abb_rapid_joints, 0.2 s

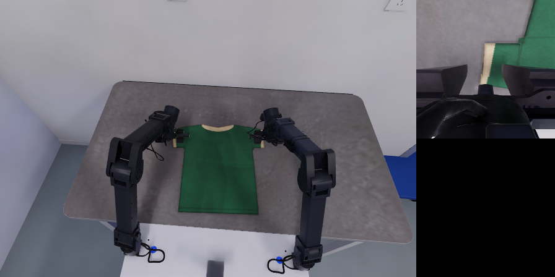R joints 13 123 96 -41 5 9, 489 -198 42, 36 2 -93, -7 100 -1, 50. L joints -13 118 88 -41 -7 -14, 457 233 42, 32 4 -95, -7 100 2, 49. Camera -138 25 972, 55 4 -83, 8 -100 1
T_ROB_R: MoveAbsJ [12.6,123.0,96.5,-41.0,5.0,8.6], vmax, fine, tool0;
T_ROB_R: g_MoveTo 50.1;
T_ROB_L: MoveAbsJ [-12.6,117.6,88.2,-41.4,-6.5,-13.8], vmax, fine, tool0;
T_ROB_L: g_MoveTo 49.2;

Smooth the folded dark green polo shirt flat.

T_ROB_R: MoveAbsJ [12.4,123.3,96.4,-40.5,4.8,8.3], vmax, fine, tool0;
T_ROB_R: g_MoveTo 49.7;
T_ROB_L: MoveAbsJ [-12.8,117.9,88.3,-40.1,-6.3,-14.0], vmax, fine, tool0;
T_ROB_L: g_MoveTo 50.2;
